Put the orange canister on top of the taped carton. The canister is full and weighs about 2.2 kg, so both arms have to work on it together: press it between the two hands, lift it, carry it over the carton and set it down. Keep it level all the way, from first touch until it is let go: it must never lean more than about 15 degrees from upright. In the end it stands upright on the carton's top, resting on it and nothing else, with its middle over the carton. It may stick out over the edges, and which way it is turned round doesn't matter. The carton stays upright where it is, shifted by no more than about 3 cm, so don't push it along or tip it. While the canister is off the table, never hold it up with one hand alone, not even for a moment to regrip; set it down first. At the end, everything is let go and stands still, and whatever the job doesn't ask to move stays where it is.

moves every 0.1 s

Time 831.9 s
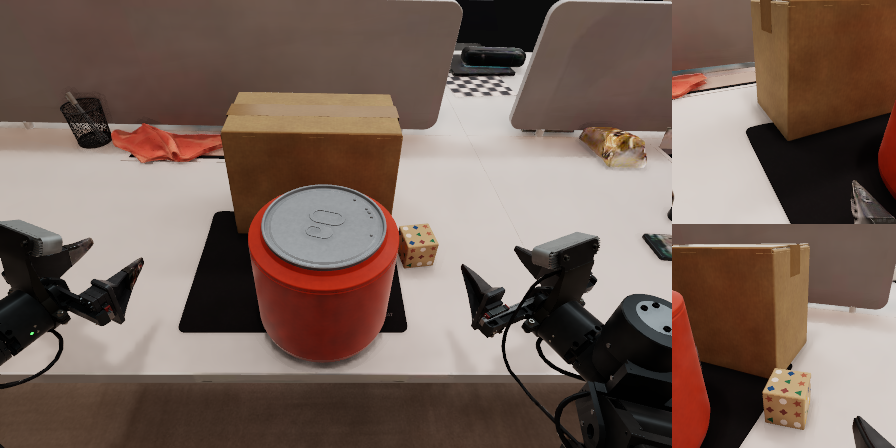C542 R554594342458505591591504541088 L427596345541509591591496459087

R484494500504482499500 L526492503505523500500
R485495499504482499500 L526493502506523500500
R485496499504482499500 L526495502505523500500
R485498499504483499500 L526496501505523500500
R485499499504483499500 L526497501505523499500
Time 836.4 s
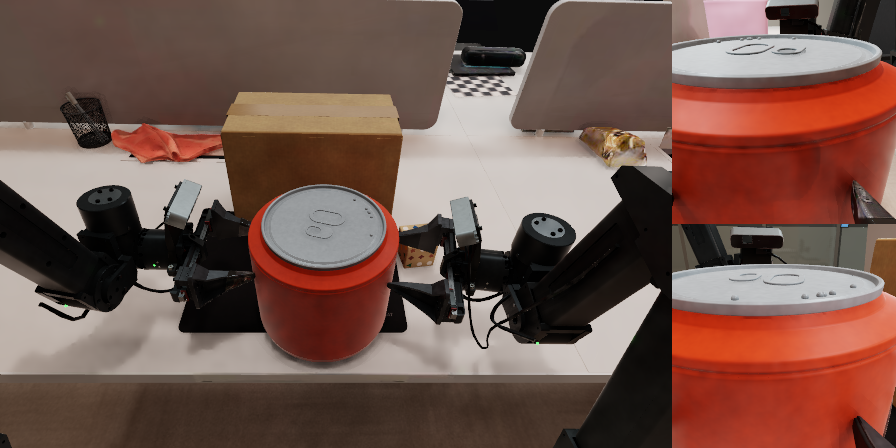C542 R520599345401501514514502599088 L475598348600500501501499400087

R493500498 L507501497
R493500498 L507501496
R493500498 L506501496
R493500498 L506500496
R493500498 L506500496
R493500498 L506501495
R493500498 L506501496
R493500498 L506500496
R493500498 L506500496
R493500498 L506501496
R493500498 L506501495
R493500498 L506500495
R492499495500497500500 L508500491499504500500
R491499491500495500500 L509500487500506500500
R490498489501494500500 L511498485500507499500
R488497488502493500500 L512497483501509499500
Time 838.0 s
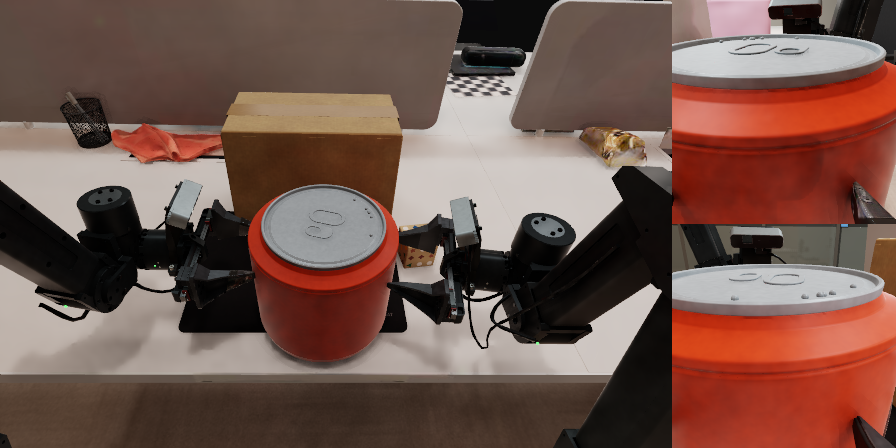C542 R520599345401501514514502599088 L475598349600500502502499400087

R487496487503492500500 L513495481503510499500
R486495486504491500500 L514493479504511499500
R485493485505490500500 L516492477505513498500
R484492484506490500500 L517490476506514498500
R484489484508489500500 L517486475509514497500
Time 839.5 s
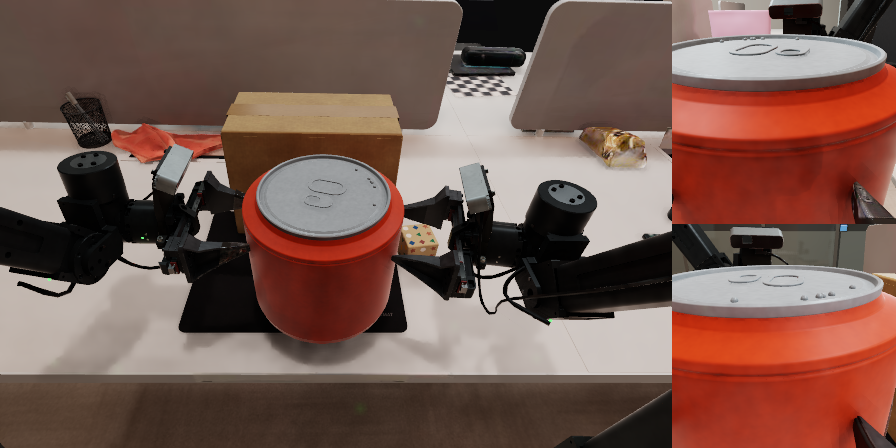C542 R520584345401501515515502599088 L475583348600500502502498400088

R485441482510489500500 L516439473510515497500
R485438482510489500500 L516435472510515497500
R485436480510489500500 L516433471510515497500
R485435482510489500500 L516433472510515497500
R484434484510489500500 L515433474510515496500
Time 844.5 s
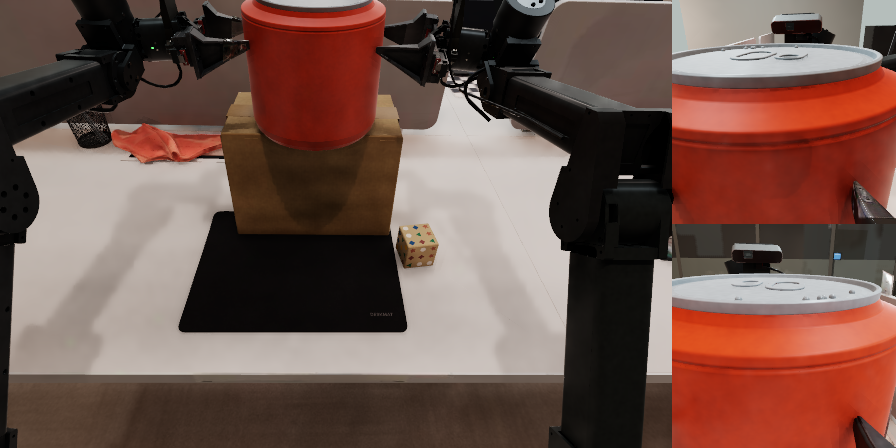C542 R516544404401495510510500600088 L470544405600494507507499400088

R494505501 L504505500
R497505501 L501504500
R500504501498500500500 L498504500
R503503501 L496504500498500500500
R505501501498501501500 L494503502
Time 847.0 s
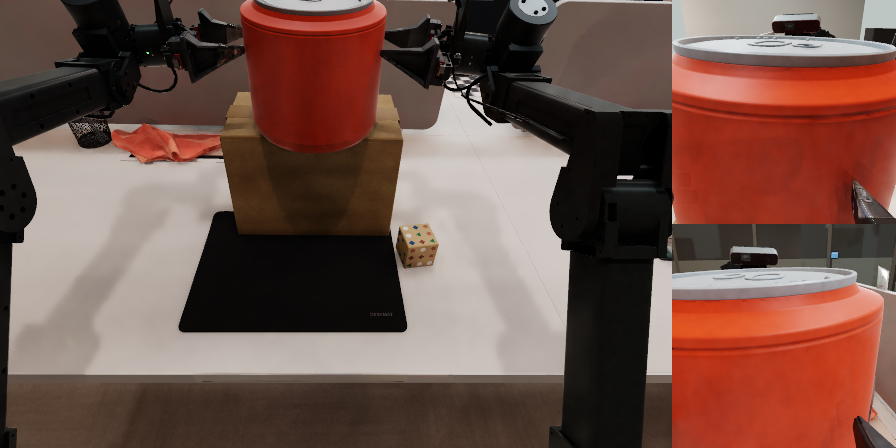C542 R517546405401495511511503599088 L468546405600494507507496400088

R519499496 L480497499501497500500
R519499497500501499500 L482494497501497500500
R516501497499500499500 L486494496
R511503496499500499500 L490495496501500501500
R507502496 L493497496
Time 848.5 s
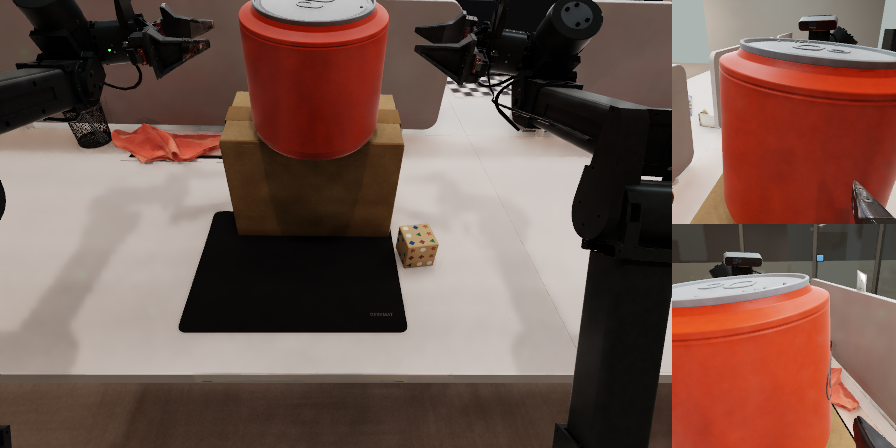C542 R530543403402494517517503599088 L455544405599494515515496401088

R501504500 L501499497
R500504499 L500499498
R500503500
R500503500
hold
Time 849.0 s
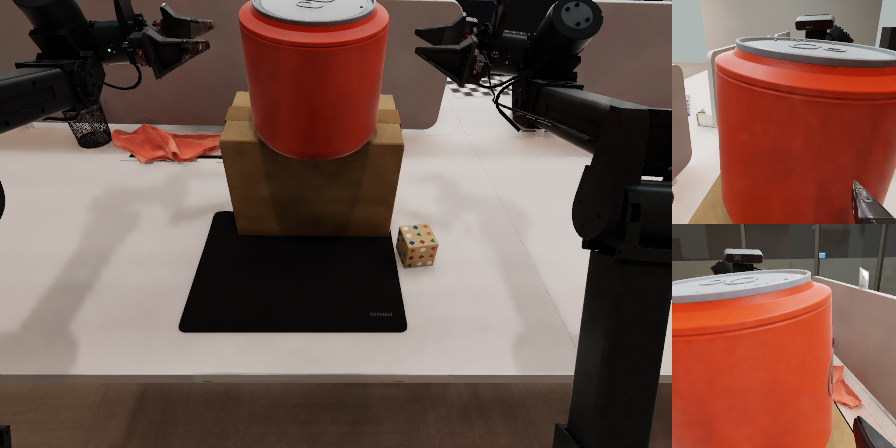C542 R530544403401495516516503599088 L455544405599494514514497401088

hold
hold
hold
hold
hold
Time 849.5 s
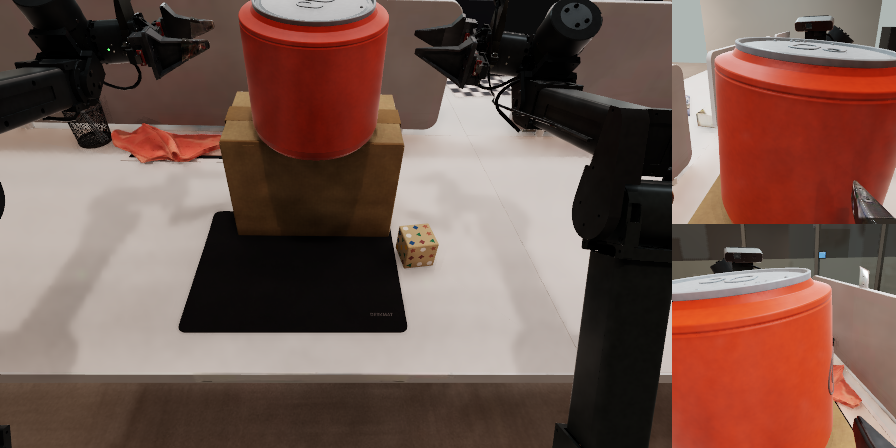C542 R530544403401495516516503599088 L455544405599494514514497401088

hold
hold
hold
hold
hold
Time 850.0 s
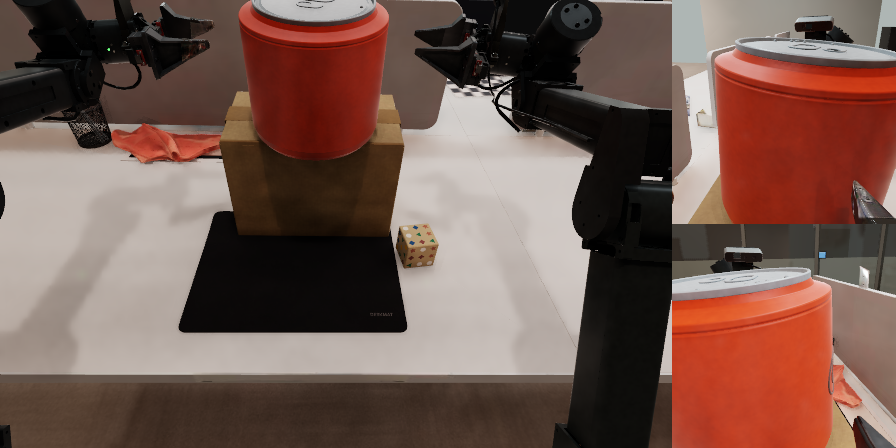C542 R530544403401495516516503599088 L455544405599494514514497401088

hold
hold
hold
hold
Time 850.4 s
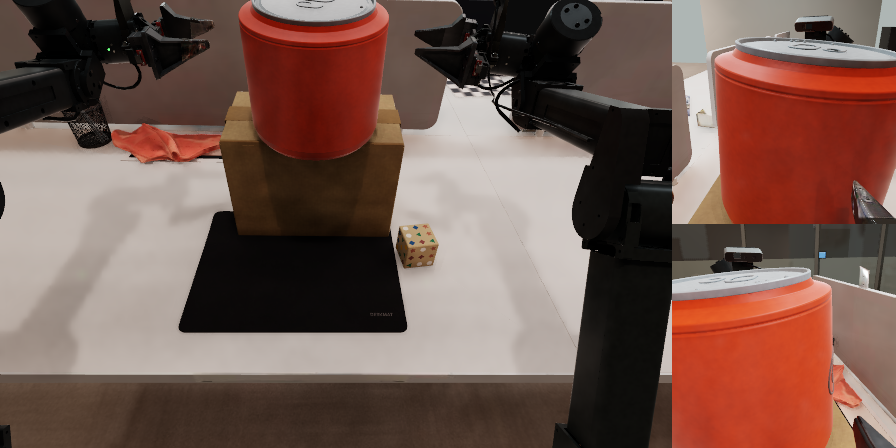C542 R530544403401495516516503599088 L455544405599494514514497401088

hold
hold
hold
hold
hold
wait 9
done
